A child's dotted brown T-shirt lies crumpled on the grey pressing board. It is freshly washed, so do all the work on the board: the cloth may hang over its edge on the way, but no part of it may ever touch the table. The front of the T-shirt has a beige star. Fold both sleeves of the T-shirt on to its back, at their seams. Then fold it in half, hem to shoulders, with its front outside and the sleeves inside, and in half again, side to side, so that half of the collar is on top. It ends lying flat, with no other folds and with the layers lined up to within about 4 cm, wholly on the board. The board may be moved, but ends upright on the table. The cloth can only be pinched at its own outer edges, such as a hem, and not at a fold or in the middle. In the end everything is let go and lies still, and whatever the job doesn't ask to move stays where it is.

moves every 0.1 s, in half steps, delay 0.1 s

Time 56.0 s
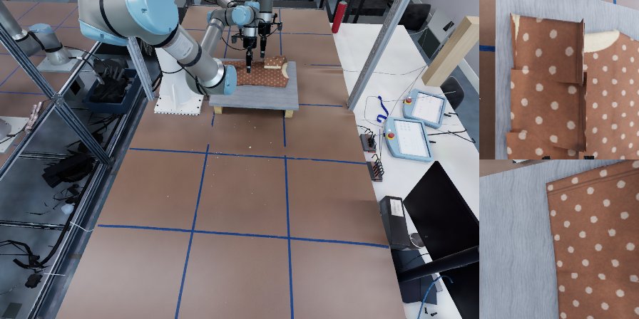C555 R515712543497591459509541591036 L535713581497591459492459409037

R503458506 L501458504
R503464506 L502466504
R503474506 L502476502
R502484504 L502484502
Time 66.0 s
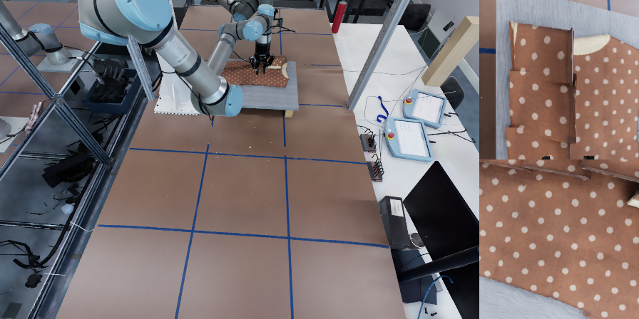C555 R531709534498600492595504531036 L536708582497591459492459409037

R507522493507414505500
R507522493506416503500
R507520495506420503500
R507520495506422503500
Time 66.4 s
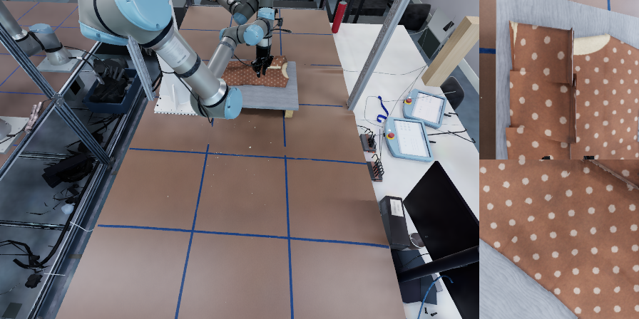C555 R531712533499600494580505560036 L536708582497591459492459409037

R505518495506426503500
R505518495506430501500
R505516495506434501500
R503516496504438501500
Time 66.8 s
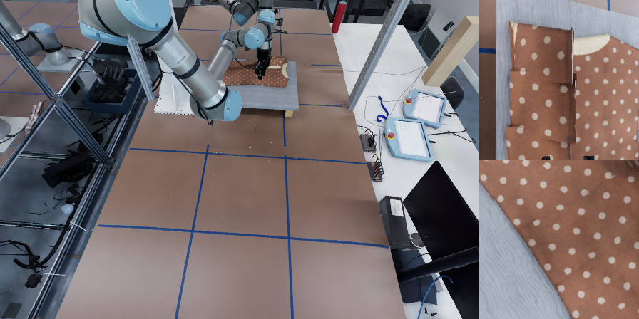C555 R532714533499600497554503584036 L536708582497591459492459409037

R503514496504442501500
R503514496504446499500
R503512496504452499500
R501510496502458500500
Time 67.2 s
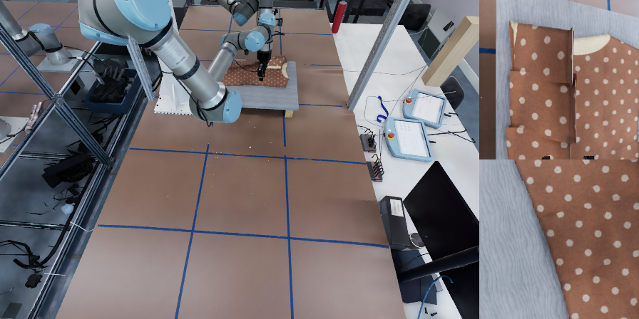C555 R533716532500600499531501595036 L536708582497591459492459409037

R501508496502464500500
R502508498502470500500
R500506498502478500500
R500504498502484500500
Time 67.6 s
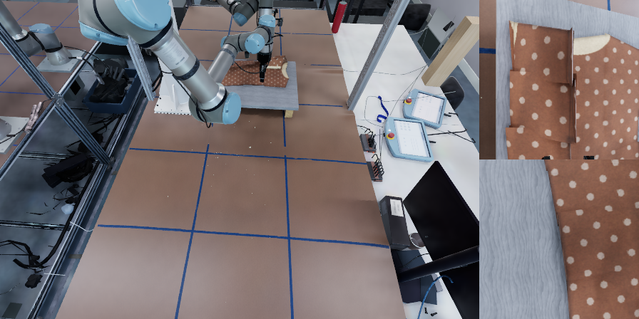C555 R533717532500600499515501599036 L536708582497591459492459409037

R500504500500490500500
hold
hold
hold
